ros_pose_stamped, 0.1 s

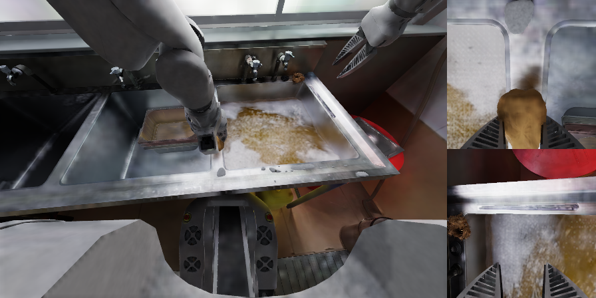R 565 -402 193, 32 3 -95, -94 -9 -32, 49. L 353 55 37, 30 -8 -95, -9 99 -12, 43. Base. Head 0 57. Camera 44 25 449, 55 0 -84, 0 -100 0
right_pose: {position: {x: 0.5650, y: -0.4023, z: 0.1928}, orientation: {x: -0.729, y: 0.664, z: -0.108, w: 0.121}}
right_gripper: {position: 0.0488}
left_pose: {position: {x: 0.3533, y: 0.0547, z: 0.0373}, orientation: {x: -0.056, y: 0.986, z: -0.051, w: 0.149}}
left_gripper: {position: 0.0429}
base: {forward: 0.0000, left: 0.0000, turn_left: 0.000}
head: {pan: 0.000, tilt: 1.001}

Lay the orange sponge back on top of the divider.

right_pose: {position: {x: 0.5650, y: -0.4023, z: 0.1928}, orientation: {x: -0.729, y: 0.665, z: -0.109, w: 0.122}}
right_gripper: {position: 0.0497}
left_pose: {position: {x: 0.3536, y: 0.0551, z: 0.0347}, orientation: {x: -0.056, y: 0.986, z: -0.052, w: 0.149}}
left_gripper: {position: 0.0379}
